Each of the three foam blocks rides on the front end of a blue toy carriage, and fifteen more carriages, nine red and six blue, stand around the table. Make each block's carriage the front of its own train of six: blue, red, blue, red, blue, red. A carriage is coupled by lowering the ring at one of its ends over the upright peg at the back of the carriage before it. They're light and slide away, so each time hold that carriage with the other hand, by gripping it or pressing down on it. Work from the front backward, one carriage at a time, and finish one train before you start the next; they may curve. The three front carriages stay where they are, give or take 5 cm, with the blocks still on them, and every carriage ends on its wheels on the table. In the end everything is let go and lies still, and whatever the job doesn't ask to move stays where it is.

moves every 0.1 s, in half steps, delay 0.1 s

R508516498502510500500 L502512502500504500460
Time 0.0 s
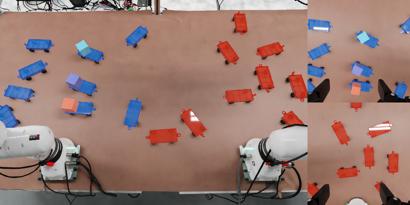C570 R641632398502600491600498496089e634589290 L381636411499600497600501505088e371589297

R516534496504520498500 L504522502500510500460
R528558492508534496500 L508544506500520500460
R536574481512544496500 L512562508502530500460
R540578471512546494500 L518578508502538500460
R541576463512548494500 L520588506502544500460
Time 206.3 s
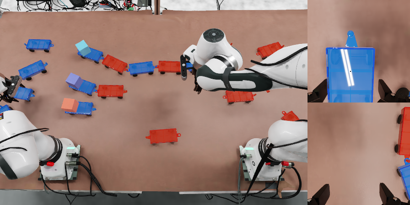C570 R549718356500600500499500600089e616589281 L295757360500600499481499402089e304622264

R496500498 L502506508
R496500498 L502504508502502500460
R496500498 L502502508502502500460
R496500498 L504502508502500500460
R496500498 L502502506502500500460
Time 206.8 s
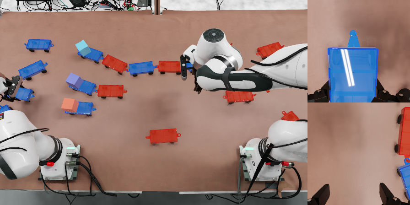C570 R549718356500600500499500600089e616589281 L295757361500600499480499402072e303622264

L502504504502500498460
L502504504502500498460
L502502504
L502502504
L502502504
L502502504
L502502504
L502502504
L502502504
L502504502
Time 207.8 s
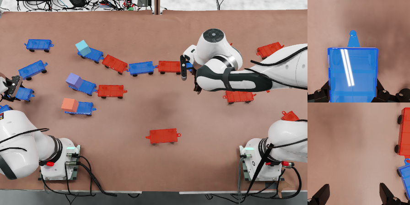C570 R549718356500600500499500600089e616589281 L295757361500600499481499402072e303622264

L504504502
L504504502
L504504502
L504504502
L504504502
L504504500
L504504500
L504504500
L504504500
L504482500
L504460502
L506430502
L506400500
L520372500
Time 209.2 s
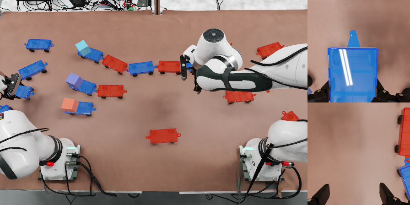C570 R549718356500600500500500600089e616589281 L296752365502600503482503402072e304621263

L534356497494502504490
L566366507490502506490
L590384516488502506490e572416521
L596422518486500508490
L590452516484498508490
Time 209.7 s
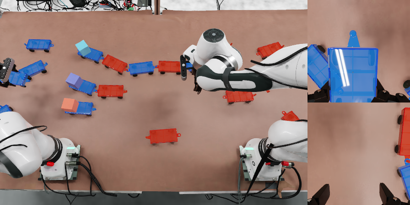C570 R549718356500600500500500600089e616589281 L307728375504600507481508402072e310615260

L582470515484496508490
L558482505484496508490
L556484509486496508490
L558484513486496508490
L564484521488496508490
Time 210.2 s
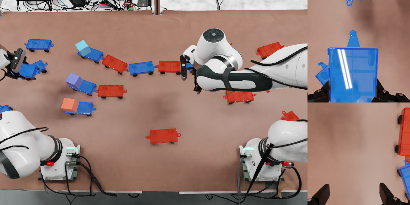C570 R549718356500600500500500600089e616589281 L321724381504600505481506402072e312610268

L550484517488496508490
L552486519488494510490
L554488521488494510490
L562490525490494510490
L548494519490494510490
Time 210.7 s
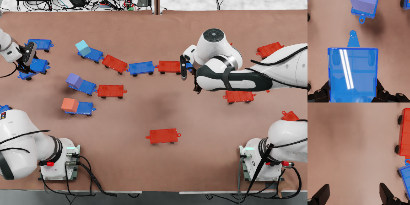C570 R549718356499600500500500600089e616589282 L334723389505600504482505402072e313609277

L548496521490494510490
L552496523492494510490
L561496529492494510490
L548494523494494510490
L550494523494494510490
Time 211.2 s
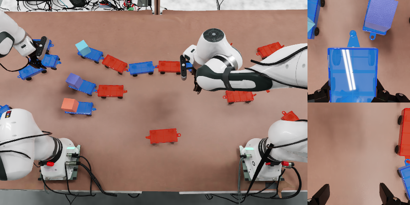C570 R549718356499600500500500600089e616589282 L350723396505600502484503401072e316608288

L554494523494494510490
L562494525494494510490
L550494519496494510490
L554492519496494510490
L558490517496494510490
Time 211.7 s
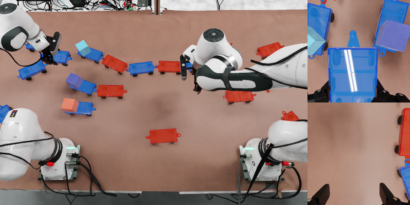C570 R549718356499600500500500600089e616589282 L364723401505600501485502401072e320607298

L566490519496494510490
L552490513498494510490
L556490511498494510490
L558490507498492510490
L566490507498492510490
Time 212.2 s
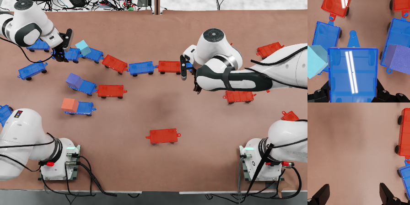C570 R549718356499600500500500600089e616589282 L377724405505600501486501401072e325607306

L552488505498494510490
L556488501498494510490
L560486497498492510490
L568486493498492510490
L554486491498494510490
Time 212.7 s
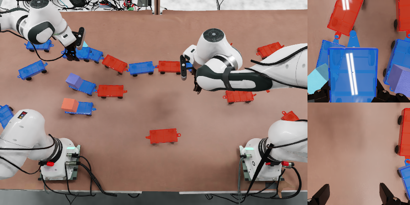C570 R549718356499600500500500600089e616589282 L394724406505600500488501401072e331607314

L556486487498494510490
L558486481498494510490
L566486477500492510490
L550488479500494510490
L552486475500494510490
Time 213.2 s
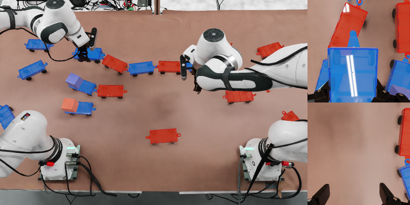C570 R549718356499600500500500600089e616589282 L410724403504600500489500401072e337607319

L554486471500494510490
L561486467500492510490
L548488471500492510490
L547488467502494510490
L549486463502494510490
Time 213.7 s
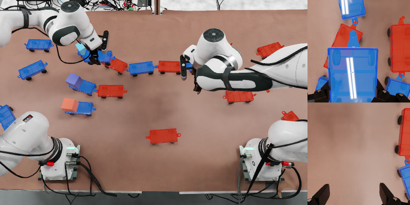C570 R549718356499600500500500600089e616589282 L422724398504600499490499400072e342607322

L555486455502492508490
L541488459502494508490
L543490453502494510490e564460473
L543490447502494510490e563458469
L551492441502494510490
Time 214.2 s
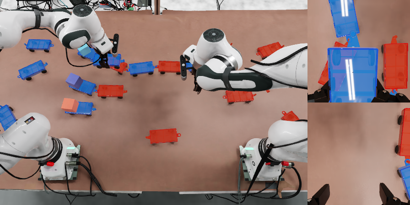C570 R549718356499600500500500600089e616589282 L437723391505600498492499400072e349605324

L535492449502494510490
L535492447504494510490
L537492443504494510490
L543494437502492510490
L533492443502494510490
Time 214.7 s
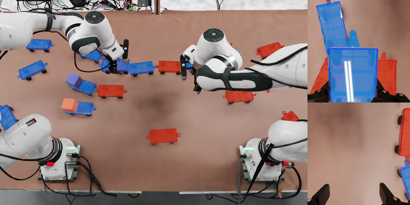C570 R549718356499600500500500600089e616589282 L449723381504600498494498400072e355604324

L535492441504494510490
L535492439504494508490
L541492433504494508490
L529492443504494508490
L531496441504494510490
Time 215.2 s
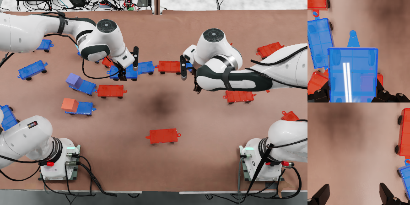C570 R549718356499600500500500600089e616589282 L459723372504600498495498400072e361603324

L533498439504494510490
L539502431504494508490
L527502446504494508490
L527506446504494508490
L527512446506494508490
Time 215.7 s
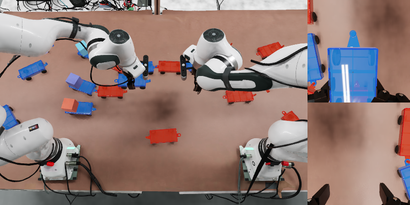C570 R549718356499600500500500600089e616589282 L471724359503600497496497400072e369603325

L533516441506494508490
L525512452506494508490
L525520454506494508490
L525528460508494506490
L531536459508494506490
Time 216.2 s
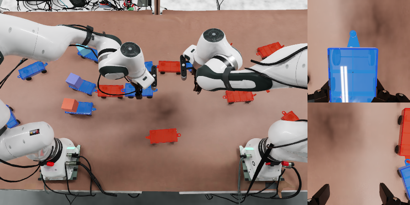C570 R549718356499600500500500600089e616589282 L479729348502600496498496400072e376603325

L524528472508496506490
L522542478508498504490
L520556484506498502490
L520570484
L518564484
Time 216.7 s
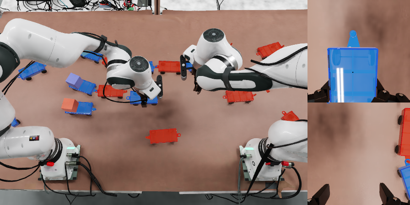C570 R549718356499600499500501600089e616589282 L484739341501600500499500400072e386606327

L514560490e534534527
L510552500e526530524
L504544508
L502534508
L502526508
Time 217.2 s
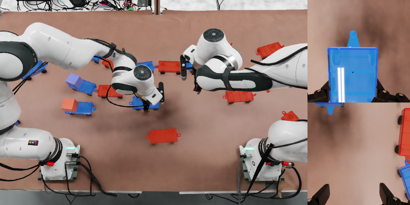C570 R549718356499600499500501600089e616589282 L485751338500600498499498400072e391612331

L502514508
L502510508
L502508508
L502510508
L502512508
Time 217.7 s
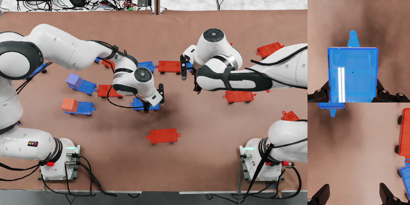C570 R549718356499600499500501600089e616589282 L485754338500600498499498400072e393614333

L502514506
L502508506
L502502506
L502496508
L502494510
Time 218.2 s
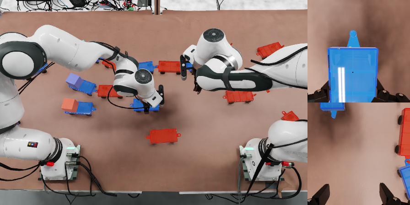C570 R549718356499600499500501600089e616589282 L486757338500600498500498400072e394616334

L500494508
L498494504
L498496502
L498496502
L498496502
L498496502
L496496500
L496496500
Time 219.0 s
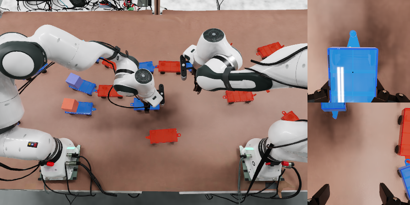C570 R549718356499600499500501600089e616589282 L486756339501600499500499400072e394616334

L496496500
L496496500
L496496500
L496496500502500502517
L496496500502500502517
L496496500502500502517
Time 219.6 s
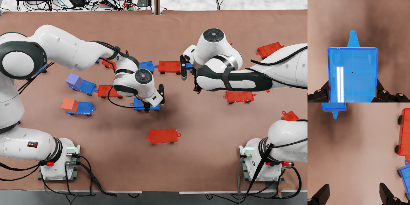C570 R549718356499600499500501600089e616589282 L486756339501600499500499400075e394616334

L496496498500500502514
L496496498
L496496498
L496496500
L496496500
L496496500
L496498500
L496498500
L496484500
L496472500
L496444500
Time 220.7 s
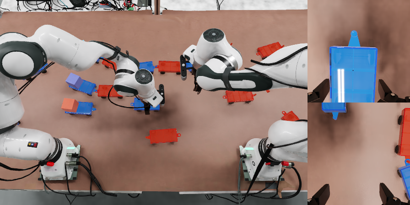C570 R549718356499600499500501600089e616589282 L487756339501600500500500400089e393615333

L492420502
L472406510498494500500
L452402519496490498500
L438412521496488498500
R490506498 L414434525494482494460
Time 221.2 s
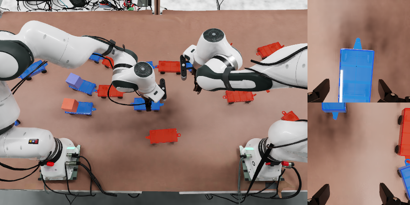C570 R549718356499600499500501600089e617589282 L487741341504600499505498400089e386609329

R480510494 L402452528492476492460
R472512492 L410468524492476490460
R448520483498504506500 L408480528492474488460
R428528477498504510500 L410486530492470484460
R426528479496504512500 L424490525494474486460
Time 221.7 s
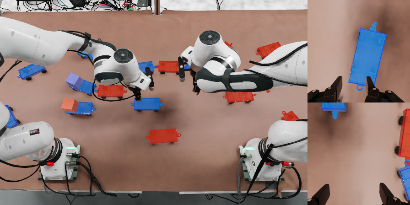C570 R547720356502600501498499600089e618590286 L474734346509600495520493402040e374602323

R414534473494504516500 L428492525496476486468
R406536474494504516500 L432494525496478486484
R398538474496506516500 L434494525496476486491
R412534476494506514500 L446494523498482488500e471478456
R410532474494504514500 L446496525500480488500e473478456
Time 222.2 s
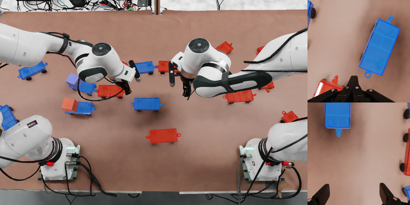C570 R532726351496600501498499600089e620594301 L460733352518598493537486408000e361599318

R408530476496504514500 L444496527500478488500
R400530474498504514500 L438496529502476486500
R414526475498504512500 L446496525502480488500
R412524474496504512500 L444496527502478488500
R406524476498506514500 L446496527500478486500
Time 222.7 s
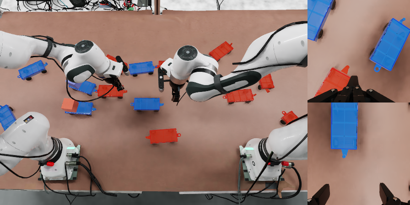C570 R518731347491600500497500600089e616600311 L450732357526597495548483414000e353598314

R398524476498506514500 L445494531500476484500
R412522478498504512500 L454494525500480486500
R410520474496504512500 L470504517500484486500
R406520476496504514500 L486514508500490488500
R402518476498504514500 L494520504500492488500
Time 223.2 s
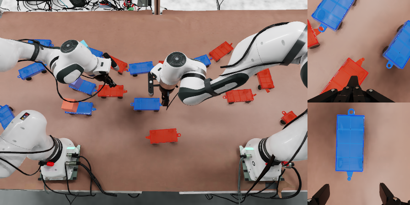C570 R504734343486599500498499600089e609606317 L441733361530595498557480420000e347598311

R410516476498504512500 L496522504500494490500
R426524479498506510500 L498522506500496492500
R440528483498506510500 L502522506502498494500
R452530489498506510500 L506520508502500494500
R460526489498504508500 L506518508
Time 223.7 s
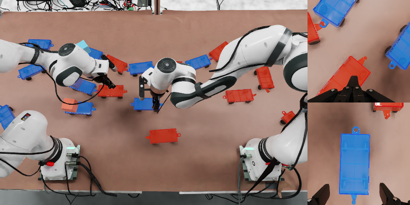C570 R494738340483599500498499600089e603611320 L440737361533595498559478422000e347598313

R466518491498504508500 L504514508
R470514493498504508500 L502508510
R476514492498504506500 L500504512
R480514492498506506500 L500500514
R480516492498506506500 L500500514
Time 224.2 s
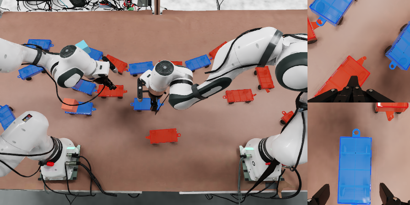C570 R492743340482598500498500600089e600614322 L441739360533594497559477422000e349599315

R480516490498504506500 L500500514
R480510490498504506500 L500500514
R480506490498504506500 L500500512
R480500492500504506500 L500500512
R480498492500504506500e492500494 L500500510
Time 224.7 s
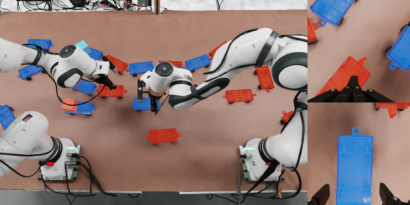C570 R492745340482598500498500600089e599616323 L441739361534594498558477422000e349599315

R482496490500506506500 L500500508
R482496490498506506500 L500500506
R484494488498506506500 L500500506
R484492490498506506500 L500500506
R486492490498506506500 L500500506
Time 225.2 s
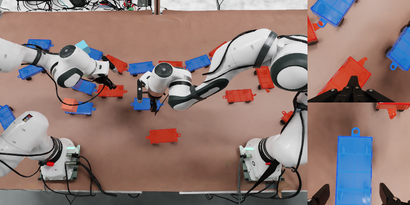C570 R491746340482598500497499600089e598616323 L441739361534594498558477422000e349599315

R486492490498506506500 L500500506
R486492488498506506500 L498502506
R486492488498506506500 L498502504
R486492488498506506500 L496502502
R486492488498506506500
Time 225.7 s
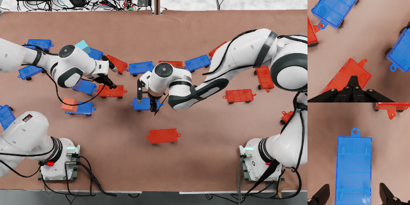C570 R491746340482598500498499600089e598616323 L441739362535594498558477422000e349599315

R488492488498506506500 L496502502
R492494488 L496502502
R498498492 L496502502
R500498494 L496502502
R502498494 L496500502
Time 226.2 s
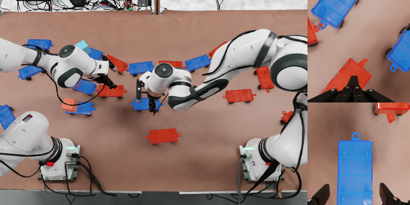C570 R489745340480598500499499600089e598616323 L441739362535594498558477422000e349599315

R500498494 L496500502
R500498494 L496500502
R500498494 L496500502
R500498494 L496500502
R500498494
R502498494
R502500494
R504500494
R504500494
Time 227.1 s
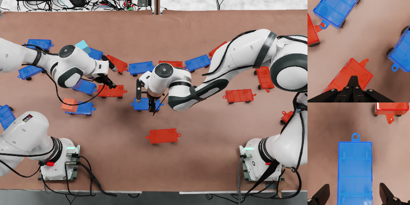C570 R489745340479598500500500600089e598616323 L440739362534594499558478422000e350599315

R504500494
R504500496
R504500496
R504500496
R504498496
R510504500 L502510498
R516508502500504500500 L502520498
R516514502 L500528498
R512518502 L498534500
R508518502 L496534502
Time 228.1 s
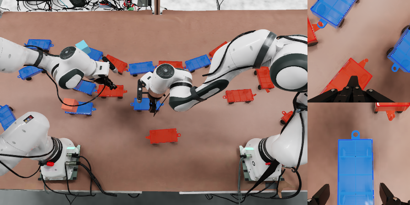C570 R490747339479598500502500600089e598616323 L441741361535594499558477422000e352599316

R504520500 L496534504
R500526500 L496532504
R498532500 L496530506
R498538500 L496526506
R496544500 L494526506
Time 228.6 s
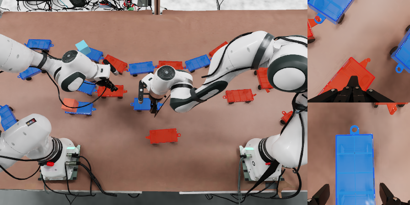C570 R491751339479598500503500600089e597617323 L441746361535593499559477423000e356601320

R496538502 L494524506
R494530504 L494524504
R492518506 L496522502
R490510508 L492524498
R490506508 L490524494498504504500
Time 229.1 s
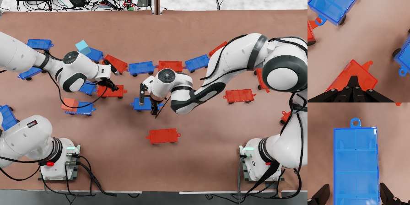C570 R492755338479598500503501600089e595619324 L442747363536593501559478422000e358601321

R488506508 L488524492496504504500
R490506506500498500460 L486524490496504504500
R492506506500498500460 L486522490496504504500
R492506506500498500460 L486522490494504504500
R494506504500498500460 L486522490494504504500
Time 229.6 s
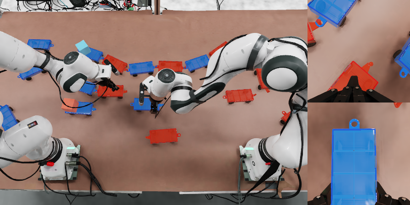C570 R491755339479598500502500600072e595619324 L443747363536593501559478422000e359601322

R494506504500498500460 L486522490494504504500
R494506504500498500460 L486522490494504504500
R494506504 L486522490494504504500
R494506504 L486522490494504504500
R494506504 L486522490494504504500
R496506502 L486522490494504504500
R498488502 L486522490494504504500
